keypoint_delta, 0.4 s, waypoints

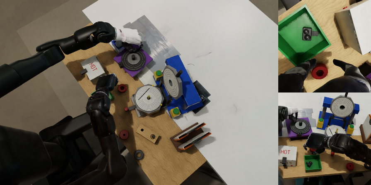R -159 852 276, -6 98 18, -10 -19 98, 28, tips -19 83 181, -20 130 191, -27 87 128, -44 92 126, -64 97 121. L -19 849 455, 15 96 -24, 94 -6 34, 0, tips -2 112 160, -3 141 166, 13 111 115, 30 104 112, 46 110 111. Camera 917, -1 96 27, 100 1 0

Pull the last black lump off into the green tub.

R481494530577493498556491520t500498501i500502500 L492521504488502499488499499t500500500i500500500
